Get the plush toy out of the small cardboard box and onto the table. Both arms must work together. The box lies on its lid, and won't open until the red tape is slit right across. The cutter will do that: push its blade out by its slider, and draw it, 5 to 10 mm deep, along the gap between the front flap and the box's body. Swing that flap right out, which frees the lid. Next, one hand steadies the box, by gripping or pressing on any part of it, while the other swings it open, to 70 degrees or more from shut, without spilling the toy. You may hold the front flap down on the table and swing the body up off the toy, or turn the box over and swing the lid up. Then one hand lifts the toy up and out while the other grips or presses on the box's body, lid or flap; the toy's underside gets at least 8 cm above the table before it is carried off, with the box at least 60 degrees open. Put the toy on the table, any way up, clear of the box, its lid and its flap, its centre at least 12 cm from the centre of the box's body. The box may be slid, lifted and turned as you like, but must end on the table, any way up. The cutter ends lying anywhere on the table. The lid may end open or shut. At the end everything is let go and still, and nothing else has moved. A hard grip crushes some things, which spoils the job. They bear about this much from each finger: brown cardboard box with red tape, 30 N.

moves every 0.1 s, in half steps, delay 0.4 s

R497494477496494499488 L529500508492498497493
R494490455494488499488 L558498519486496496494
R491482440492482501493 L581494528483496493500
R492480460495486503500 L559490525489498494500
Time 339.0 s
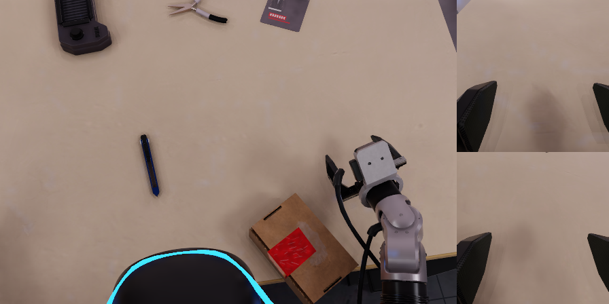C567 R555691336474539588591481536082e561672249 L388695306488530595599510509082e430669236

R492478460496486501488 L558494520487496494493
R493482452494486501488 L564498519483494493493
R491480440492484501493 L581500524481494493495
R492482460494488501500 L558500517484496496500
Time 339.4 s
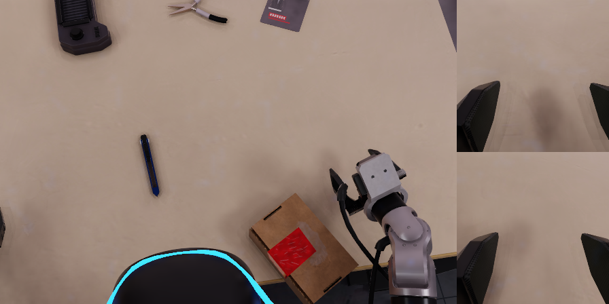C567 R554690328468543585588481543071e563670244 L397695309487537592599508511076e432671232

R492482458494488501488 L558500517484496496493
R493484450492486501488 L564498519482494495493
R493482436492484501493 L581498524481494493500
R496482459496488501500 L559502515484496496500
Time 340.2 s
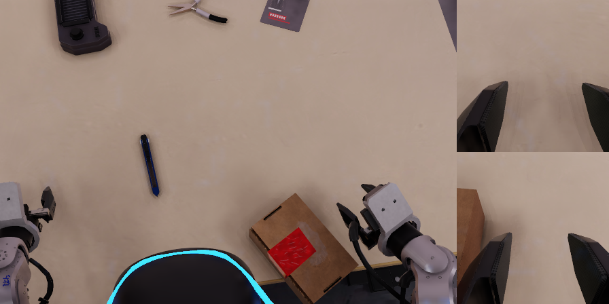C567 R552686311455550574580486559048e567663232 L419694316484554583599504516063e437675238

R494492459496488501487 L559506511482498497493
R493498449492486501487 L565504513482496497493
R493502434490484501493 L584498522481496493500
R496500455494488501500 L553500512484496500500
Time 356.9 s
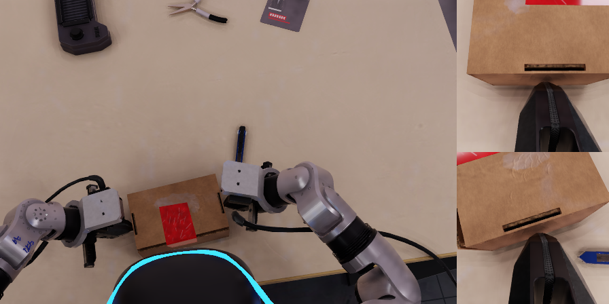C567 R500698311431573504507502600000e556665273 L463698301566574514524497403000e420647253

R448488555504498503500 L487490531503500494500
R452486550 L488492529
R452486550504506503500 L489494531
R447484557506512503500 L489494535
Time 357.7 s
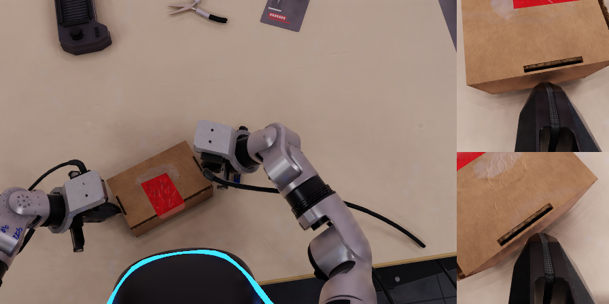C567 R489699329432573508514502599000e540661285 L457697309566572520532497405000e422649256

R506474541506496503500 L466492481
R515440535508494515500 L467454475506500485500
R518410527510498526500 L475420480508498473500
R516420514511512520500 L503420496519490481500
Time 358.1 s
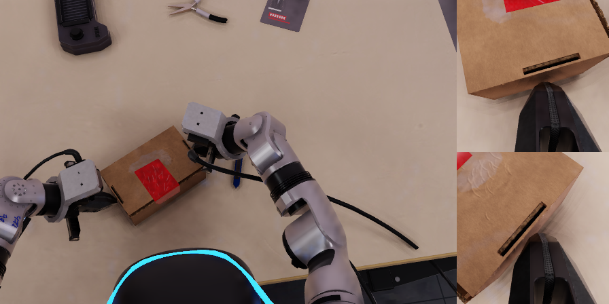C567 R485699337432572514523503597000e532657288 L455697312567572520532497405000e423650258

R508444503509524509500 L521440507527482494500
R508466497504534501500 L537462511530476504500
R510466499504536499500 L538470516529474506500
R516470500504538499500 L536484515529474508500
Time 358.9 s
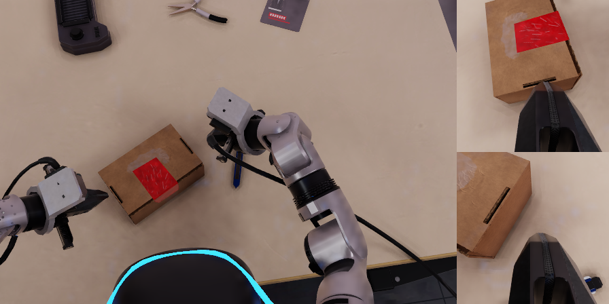C567 R494692340432567530544505589000e540661285 L455682311567561543543515411000e418642247

R526478502505542497500 L504514501507492507500
R528480502503542494500 L492508499501496506500
R532482503503542492500 L492508497
R534484503503542492500 L492510497
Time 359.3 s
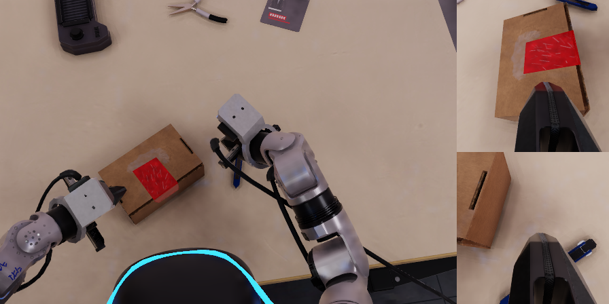C567 R500693338443569545566505575000e541666280 L462683313556554563556531423000e417644245

R536486501503542492500 L490510497
R523484505505528495500 L492508499
R521484505505526495500 L494504499
R520484505505524495500
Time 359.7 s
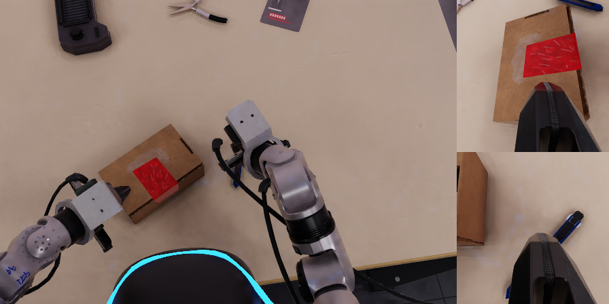C567 R505694336458572555582505556000e537671277 L463683314554553565557534425000e418645245

R516484502505524497500
R511482506507516495500
R507482507507514495500
R507482505505514495500e503498505
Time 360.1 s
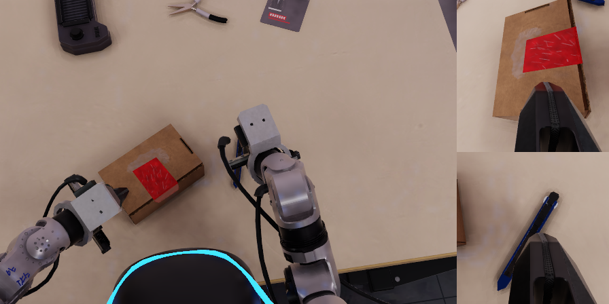C567 R510694336471574561592504539000e533673275 L462684313553554565557534425000e417644245

R510482503505518497500e515494508
R496480499502512502500
R484484498501506504500
R488484502
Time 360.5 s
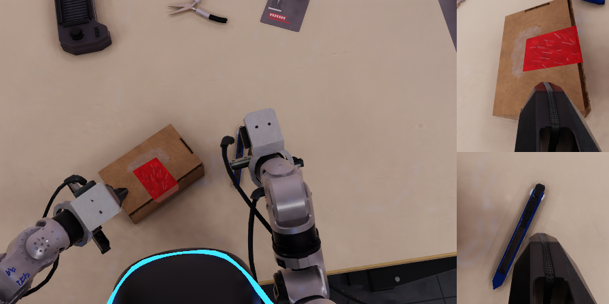C567 R514695335482575564596501527000e530674273 L461684313553554565557534425000e417644245

R483484506504496501500
R483484506504496501500
R485484508506496499500
R483482508506494501500
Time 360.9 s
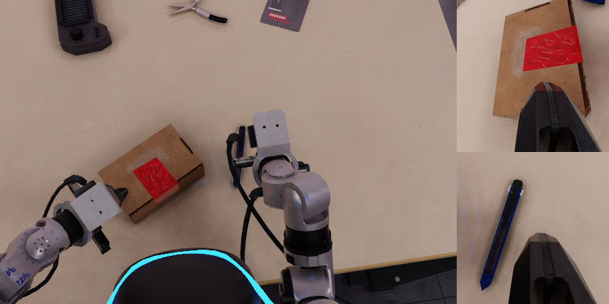C567 R517695335489575565599500516000e532674273 L461684313553554565557534425000e417644245

R485486506506494501500
R491488505
R495492503
R500496502
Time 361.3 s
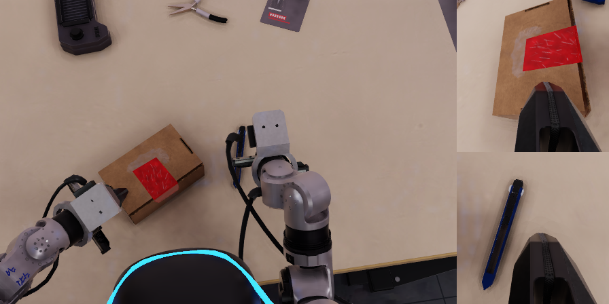C567 R517695335489575565599500516000e531674273 L461684313553554565557534425000e417644245

hold
hold
hold
hold
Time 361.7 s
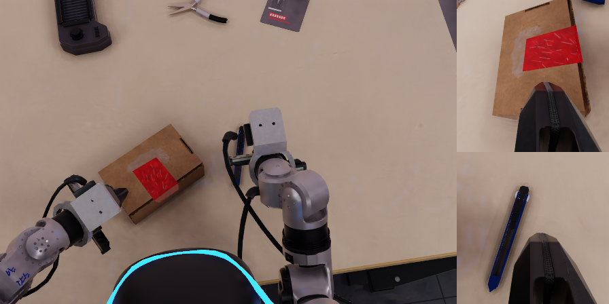C567 R515693335488574566598500518000e531674274 L461684313553554565557534425000e417644245

R485508520490506499500
R470518540482512497500
R464530551477516495500
R473542547473518492500
R486546526481512493500
R497550506488508496500
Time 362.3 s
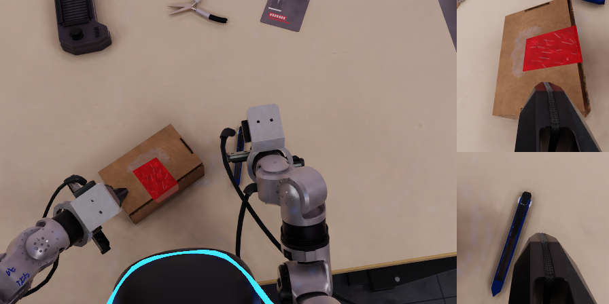C567 R512692338487575565598501518000e530672276 L461684313553554565557534425000e417644245

R506546489496504497500
R504538486
R503536482
R504546472497498495500
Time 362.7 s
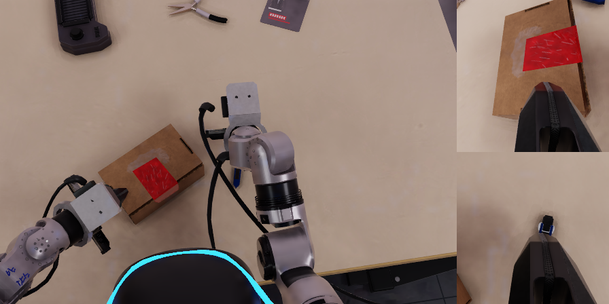C567 R507698345493582557599501510000e524664283 L461684313553554565557534425000e417644245

R505544468491498495500
R507540467487498494500
R508540461485498494500
R507540452485498494500
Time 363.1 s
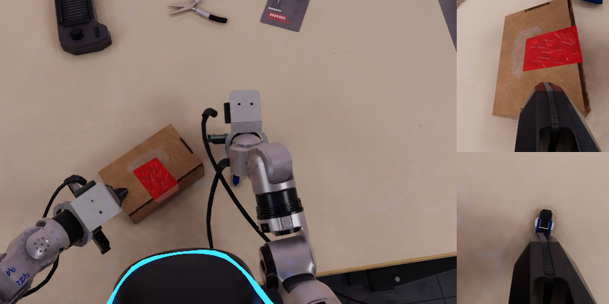C567 R507701345494579561600503507000e525667281 L461684313553554565557534425000e417644245

R505542448483496493500
R505540448481496491500
R505540448481496491500
R505540448481498493500e507518479
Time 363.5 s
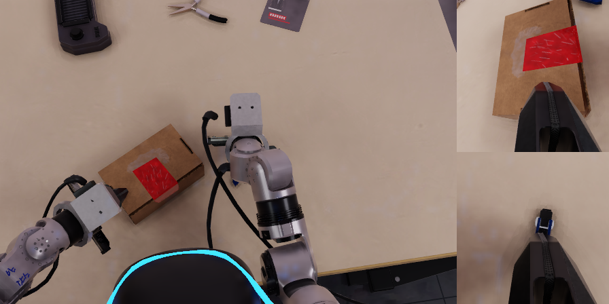C567 R507701345493577564600503507000e525669279 L461684313553554565557534425000e417644245

R503518468483496493500e504500501
R497492490482494495500
R499482496479500495514
R502474498480508499511
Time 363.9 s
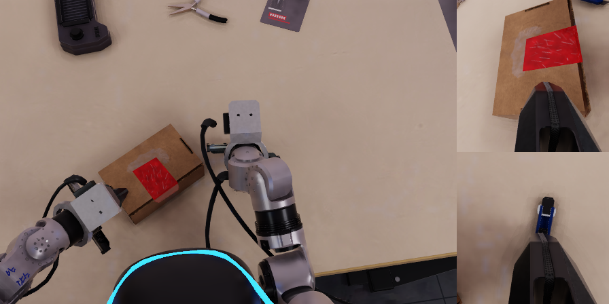C567 R507701342494577564600502507000e524671277 L461684313553554565557534425000e417644245

R504484501476516501517
R502502498470518500510
R503514496466520499519
R505520497464522497515
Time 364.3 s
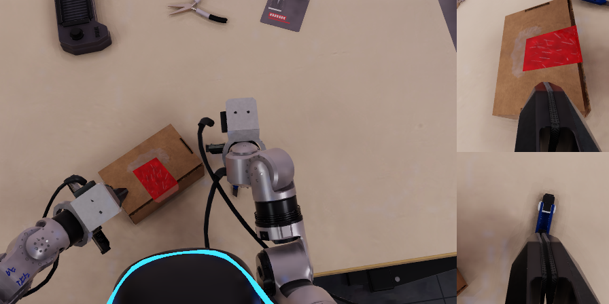C567 R507698340496582556600500508007e523668280 L461684313553554565557534425000e417644245

R505516495476516497508
R507514495486508496500
R503508494e508500501
R502504498
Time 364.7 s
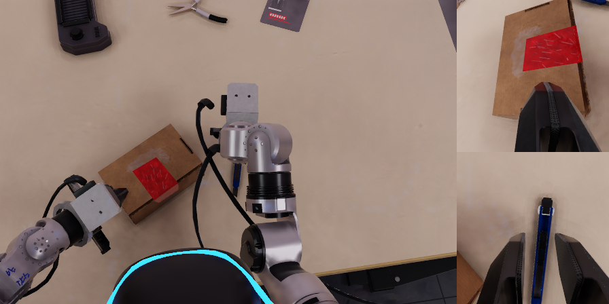C567 R506696341499590544600502497029e518660285 L461684313553554565557534425000e417644245

R496498499
R494500499
hold
hold
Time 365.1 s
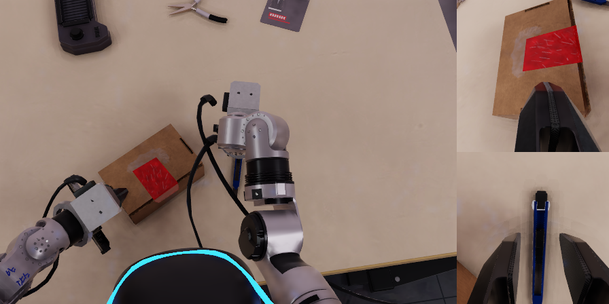C567 R508698340503593536600500491033e518656287 L461684313553554565557534425000e417644245

hold
hold
hold
hold
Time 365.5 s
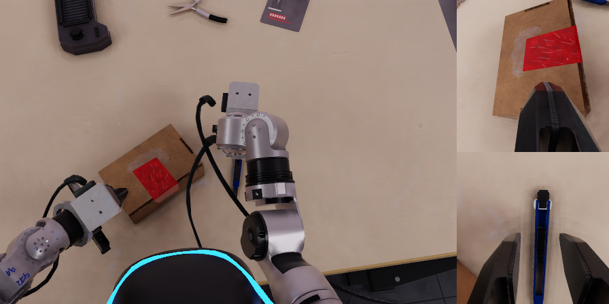C567 R507698340503593536600500492033e519656287 L461684313553554565557534425000e417644245

hold
R502510498 L503512505500506498500
R502518498500502500500 L507520505500510500500
R502520498 L505520507500510500500
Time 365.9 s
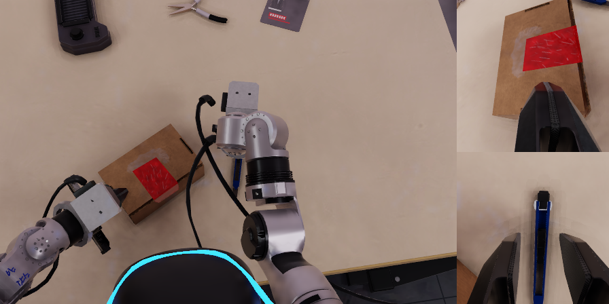C567 R507698340503593536600500492033e519656288 L461684313553554565557534425000e417645245

R504520499 L501514504500506502500
R507522497 L502512502
R507522497500504498500 L502512502
R508518499 L502508502
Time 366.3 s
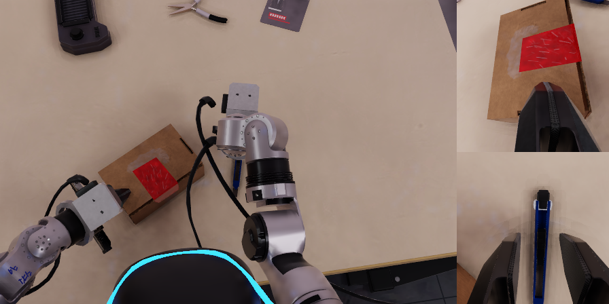C567 R507700340503593536600500491033e519657287 L462687314555554563555534423000e418646245

R506512499500502498491 L502512502
R502508498498500498491 L502514500
R506506499499502496494 L502514498
R506504499499502496474 L499514496
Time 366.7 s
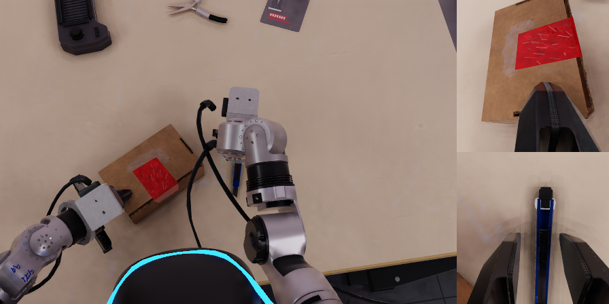C567 R507702340502593536600501490033e520658287 L462689314556555562553534422000e418648246

R506500501500500498475 L499514496
R504500499500500498488 L499514496
R504500499500500498488 L497514495
R502502500500500500488 L497514493
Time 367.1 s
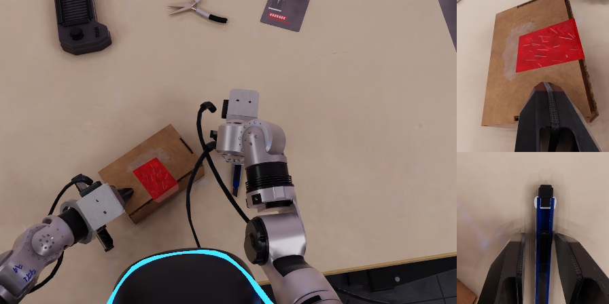C567 R507704340503593536599501490019e520658287 L463689315557553563553535423000e419649247

L497514493
L497512495
L497510495
L499508496
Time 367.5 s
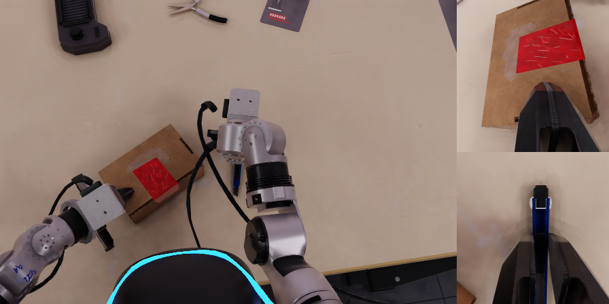C567 R507703340504593536599500490013e520658287 L463689315557553563553535423000e419649247

L499508496
L499508496
L499508496
L499508496
L497508495
L497508495
L496508497
L496508497
L496508497
L499508496
R498470500511500506490 L499508496
R496438499523498511490 L499508496
R486418500533496521490 L496508497
R475416502541492526490 L496508497
R472428498541492526490 L496508497
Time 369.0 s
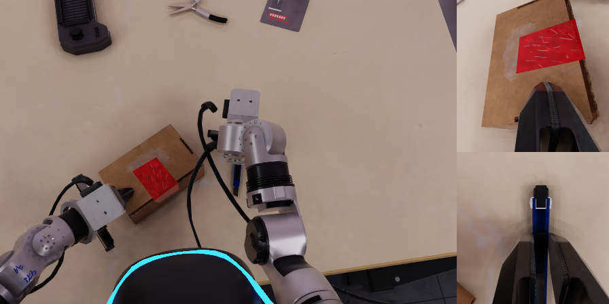C567 R508703340504593536599500490013e520659286 L463689315557552564553536423000e419649247

R470430498543492524490 L499508496
R466430495543490524490 L499508496
R465432493545488525490e519534468 L499508496
R463432489545488527490e527536468 L496508497
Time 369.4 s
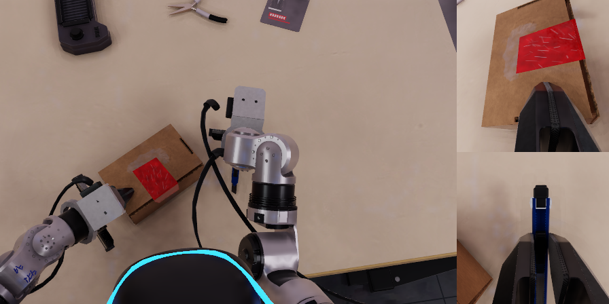C567 R506694339494586551599512492013e518664281 L463689315557552564553536423000e419649247

R459432488545488527490 L496508497
R456430484544488529490 L496508497
R460434482543490526490 L499508496
R461440478543490526490 L499508496
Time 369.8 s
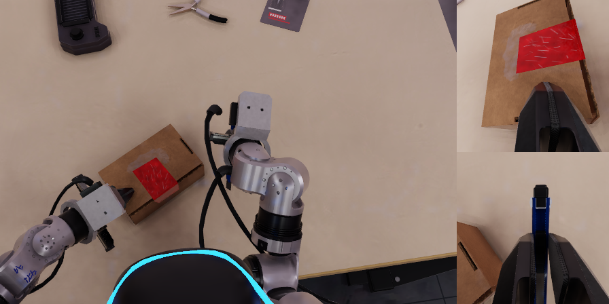C567 R504685338484571569597524498013e519670275 L463689315557552564553536423000e419649247

R465444477543492524490 L499508496
R466448473545492527490 L496508497
R462448470545492527490 L496508497
R457452465545494527490 L496508497
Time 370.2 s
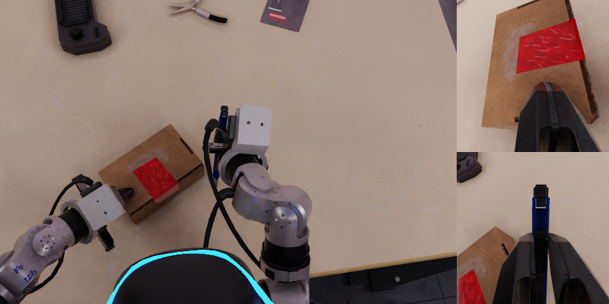C567 R498676336471550582592538510013e523676268 L463689315557552564553536423000e419649247

R469462477532496519490e515510466 L499508496e500502500
R484472488519498511490e518504490 L499508496e500502500
R478476483520496513490 L499508496
R478486483512496512490e509504481 L499508496e500502500
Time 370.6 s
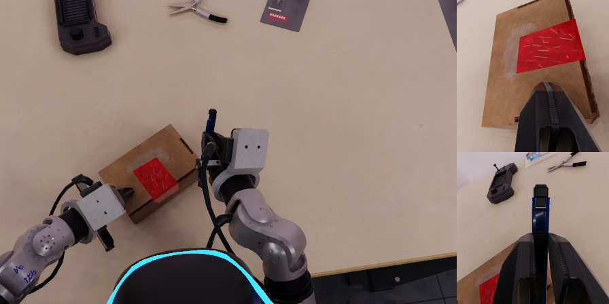C567 R493671331462526589586545523013e528681259 L463689315557552564553536423000e419649247

R486490488509498509490e510502489 L499508496e500502500
R479488481516498512490 L496508497
R481494481514498512490e507502481 L496508497e500502500
R472490472522498515490 L497508495
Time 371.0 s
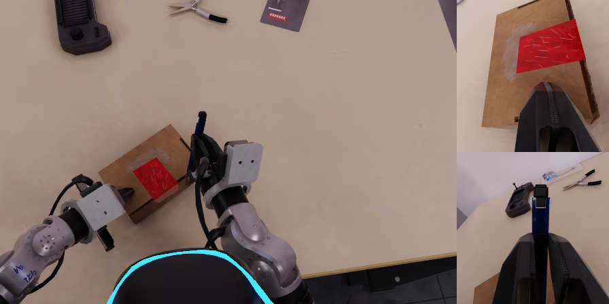C567 R489667328459511591582547531013e531682255 L463689315557552564553536423000e419649247

R479488479518498513490 L499508496
R486492486511500510490e500502488 L499508496e500502500
R484490484513498510490 L497508495
R488494486509498507490e503500494 L496508497e500502500
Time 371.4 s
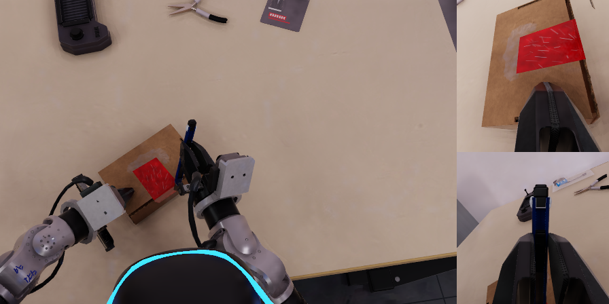C567 R485666325457500590579548538013e532682251 L463689315557552564553536423000e419649247

R484494482513500510490 L496508497
R490494488509500507490e503500496 L497508495e500502500
R488494486513500510490 L499508496
R493494491509500507490e504500501 L499508496e500500500
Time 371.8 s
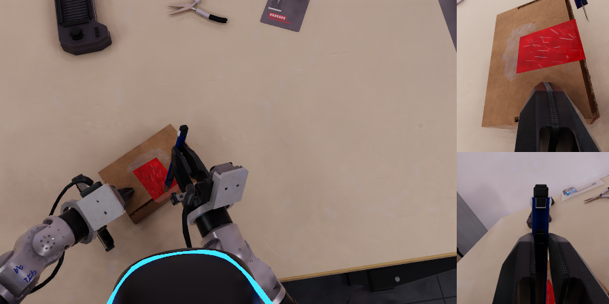C567 R483665323456492590577549542013e532682250 L463689315557552564553536423000e419649247

R490494486509500507490 L496508497
R494494489507500507490 L499508496
R493500491505500507490 L499508496
R497500495503500505490e498500498 L499506496e500500500
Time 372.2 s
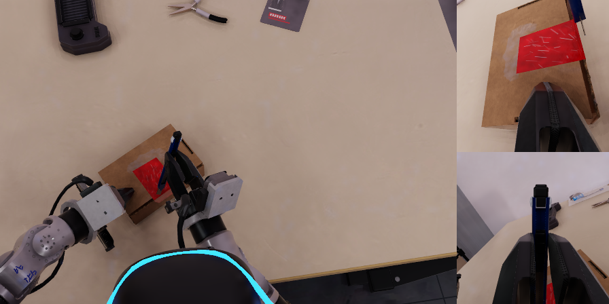C567 R480665321456485588574549545013e532682249 L463689315557552564553536423000e419649246

R495504495503500505490 L499508496
R495506493505500505490 L499508496
R497504495503502505490e498500500 L496508497e500500500
R495504493503502505490 L496508497
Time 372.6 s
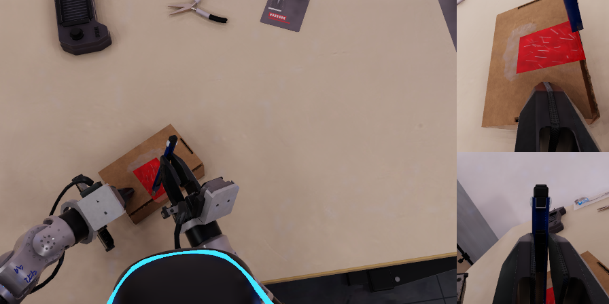C567 R479665320456481587573549548013e532682249 L463689315557552564553536423000e419649247

R495506493503500505490 L497508495
R497504495503500505490 L499506496
L499506496
R500496498 L499508496
